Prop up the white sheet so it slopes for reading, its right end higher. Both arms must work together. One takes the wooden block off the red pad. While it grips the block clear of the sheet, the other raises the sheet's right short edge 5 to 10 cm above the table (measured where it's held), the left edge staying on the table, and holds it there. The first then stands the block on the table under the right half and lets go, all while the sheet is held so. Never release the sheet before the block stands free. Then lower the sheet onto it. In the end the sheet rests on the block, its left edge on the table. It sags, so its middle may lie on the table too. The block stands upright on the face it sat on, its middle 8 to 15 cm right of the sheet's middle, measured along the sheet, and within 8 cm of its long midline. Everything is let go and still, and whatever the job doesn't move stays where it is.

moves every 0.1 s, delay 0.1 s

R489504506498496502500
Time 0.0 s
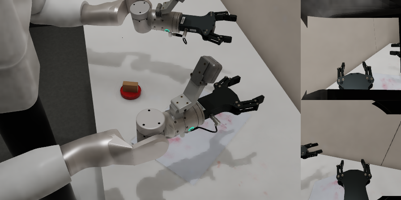C545 R557633390587500549549495413073e423634325 L556628445595493469472523407073e413637485

R478507512496492503500
R470510516495489504500
R467512518495488505500
R468511517495489505500
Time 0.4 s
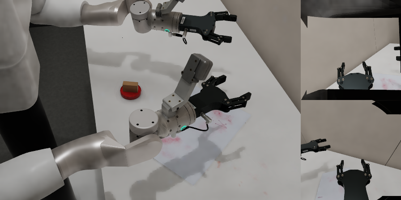C545 R547636395580508560560493420073e421632319 L556628445595493469472523407073e413637485

R468511517495489504500
R467511518495488504500
R469511517495489505500
R469510517495489505500
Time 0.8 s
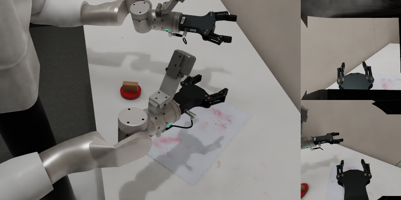C545 R536640401570516569571491430073e418629314 L556628445595493469472523407073e413637485

R467511518495488504500
R468511517495489504500
R468511516494489505500
R467510517494488505500
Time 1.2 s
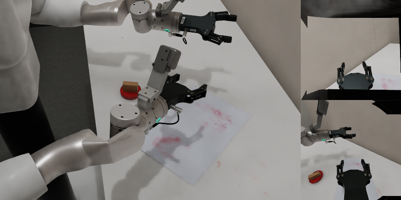C545 R524644408558525578581491443073e418626309 L556628445595493469472523407073e413637485

R468510517495489504500
R469509517495489504500
R468510517495488504500
R470509516495488504500
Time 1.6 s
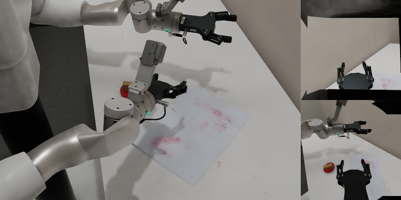C545 R511648415543535584590493457073e420624306 L556628445595493469472523407073e413637485

R469510517495489504500
R469509517495489504500
R470508516495489504500
R482504509497493502500
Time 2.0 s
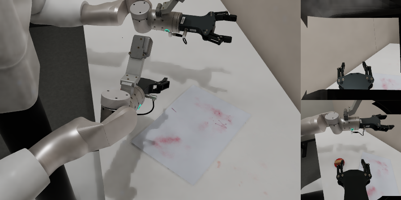C545 R498652421527543586596496472073e423623305 L556628445595493469472523407073e413637485

R486503508498495501500
R485505508497495502500
R484504508498494502500
R488503507498495501500
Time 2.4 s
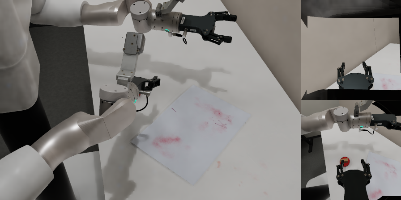C545 R492654424519547586598498480073e426622305 L556628445595493469472523407073e413637485

R491503505498496501500
R492502504499497501500
R492502504499498501500
R492502504499498501500
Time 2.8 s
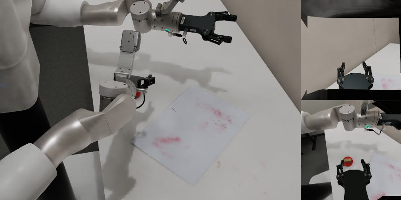C545 R489655426514549586599499484073e427623305 L556628445595493469472523407073e413637485

R492501505499497501500
R494501504499497501500
R497501502
hold
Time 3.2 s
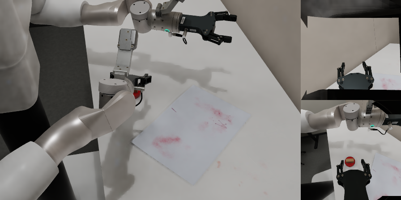C545 R486656427511550586599500488073e428623306 L556628445595493469472523407073e413637485

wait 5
R498507504
R497515508
R496524513500500500493
R496529515500500500493
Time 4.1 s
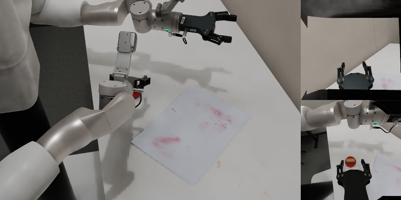C545 R485660430510550586599500488072e428624308 L556628445595493469472523407073e413637485

R495530516500500500491
R495528515500500500495
R497521511
R500514507
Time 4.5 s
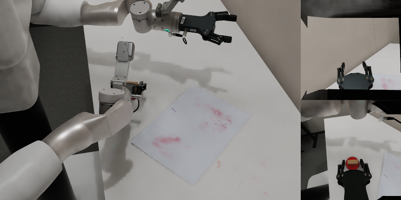C545 R483671436510550586599500488063e428628313 L556628445595493469472523407073e413637485

R502506503500500500460 L494503493501501504500
R501501501500500500460 L487507486503501508500
R500500501500500500460 L480509477504502512492
R500500501501500500460 L476510473505503514492
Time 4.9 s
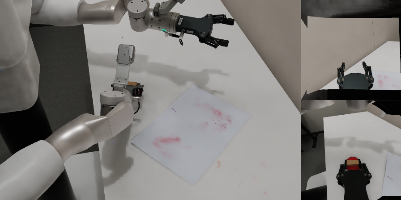C545 R484674437510551586599500488044e428629315 L553630442595502469469523408072e412637486

R500500500501500500460 L482504480503503509495
R500491500500500500460 L482505481503502509494
R500483500 L479511477504502513495
R501483500 L482505478503503509500
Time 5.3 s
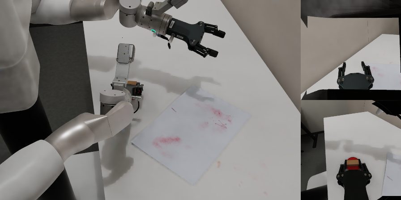C545 R483671437510551586599500488044e428628314 L544636433591524467462522410061e411637486

R505484488 L483504479503503509495
R508482477 L479509476504502513495
R508486480 L484503478503502509500
R508495478 L486501480502503507494
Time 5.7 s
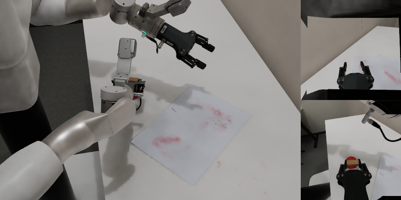C545 R485665432510550586599500489044e428626310 L537639426586537466456520412057e413637484

R509501470500501500490 L484506482503502509495
R513504464 L482506478503502510500
R513505464 L483505477503502510494
R513505464 L483505478503503510495
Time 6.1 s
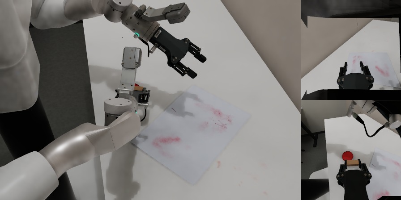C545 R489665420510550586599500488044e427621303 L530642419579551466452518414051e416638481

R513505463500502500490 L482505478503503510500
R513505464 L482505478503502510494
R512505463 L482505477503502510494
R513505463 L482509483507502511500e549465533
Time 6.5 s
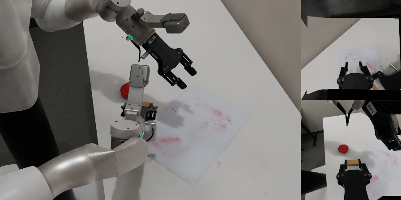C545 R494666406511550586599500487044e426614297 L523644409570562464447512416044e424636478

R513505463 L479512482508503513495e548466521
R513505463 L478513482508503514495e544470509
R513505464 L480512482508502514500e538476498
R513505464499502500490 L482509481507502512494e531483488
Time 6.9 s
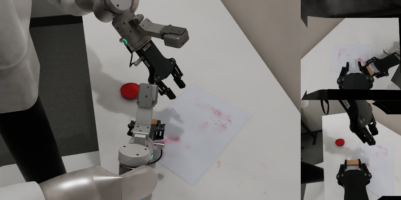C545 R499668391511550586599500487044e426609292 L514649401555577468442507419037e439626484

R513504463 L484506480505503510495
R512504463 L484507480504503510500
R512504463 L484507480504502510495e530472495
R513504463 L484507480504502510495e538458501
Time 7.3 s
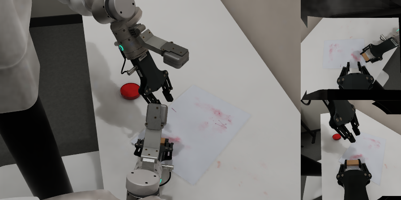C545 R504669377512550586599500486044e426605290 L506653392540586470439501421031e449620479

R513504466 L489506487506502508500
R510502478 L494504492504501505500
R508501482 L498501496e513480502
R507500483 Le510479507
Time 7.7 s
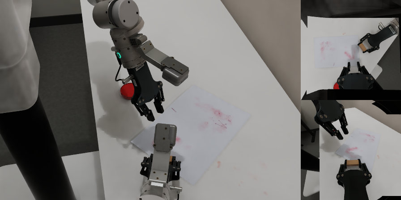C545 R507671367512551585599500486044e427604289 L502654388532591473437499422028e457610478

R508501482 L502500503
R507500486500501500490
R506500488 Le507483505
R504499490 Le509477507
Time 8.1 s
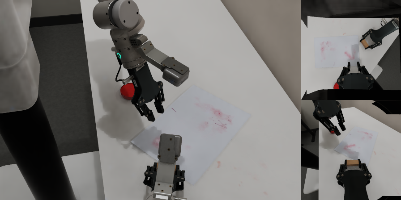C545 R509671362512551585599501485044e428604289 L502654388532591473437499422028e460605480

R504500491 L502499502
R504500492
R504500493 Le508478504
R503499494 Le510472505
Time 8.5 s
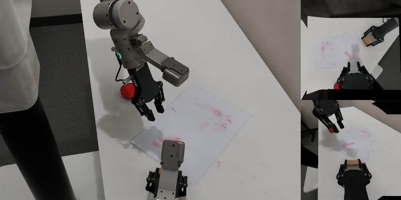C545 R510672358513551585599501485044e429603289 L502654388532591473437499422028e462600481

R503499496 L503500503
R502499498e502496498
Re502496498
hold
